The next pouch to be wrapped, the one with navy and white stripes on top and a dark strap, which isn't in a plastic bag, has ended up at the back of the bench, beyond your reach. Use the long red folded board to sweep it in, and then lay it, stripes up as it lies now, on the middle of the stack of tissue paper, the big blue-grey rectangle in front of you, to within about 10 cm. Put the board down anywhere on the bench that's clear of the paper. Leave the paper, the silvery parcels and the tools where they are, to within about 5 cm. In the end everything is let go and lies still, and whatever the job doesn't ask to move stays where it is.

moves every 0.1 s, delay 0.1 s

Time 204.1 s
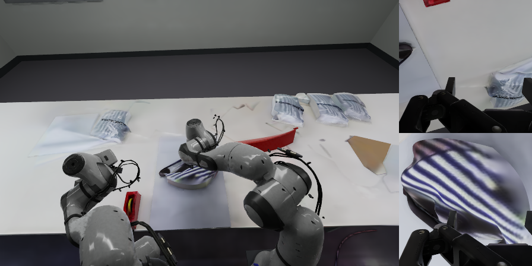C550 R496737390500600497447498415089e559629299 L384702362483588545403477509089e464625239

R538482501503497500500
R540481501503497500500
R542480501503498499500
R536483503503498499500
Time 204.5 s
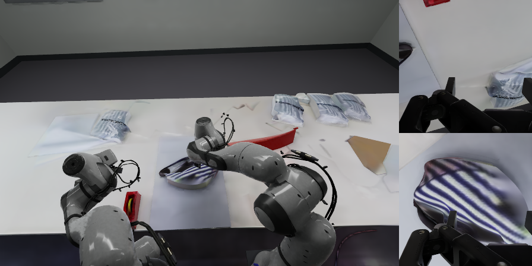C550 R507733389499600497447497415089e565625294 L385702362483588545403477509089e464625239

R533484503503497499500
R529485503503497499500
R526487503503497499500
R523487504503498499500
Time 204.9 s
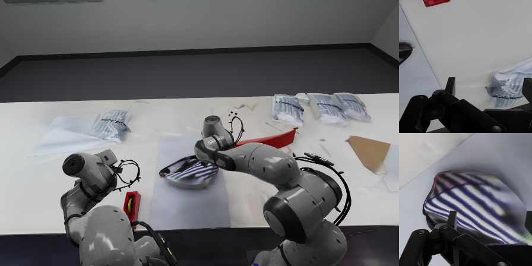C550 R515730387499600498447497415089e570623290 L385702362483588545403477509089e464625239

R520488505502498498500
R517489507502497498500
R515490507502497498500
R515491507502497498500
